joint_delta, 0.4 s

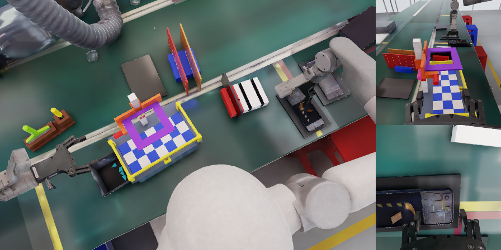R joints -71 85 56 -92 0 -4 75, 302 -511 48, 0 3 -100, 100 5 0, 65. L joints -56 87 62 -99 -74 -1 -74, 345 221 285, 11 -96 -26, -99 -11 1, 67. Camera 90 43 1037, 26 -12 -96, -42 -91 0

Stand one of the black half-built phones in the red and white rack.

R494504491499501505487501 L500500500500500500500501
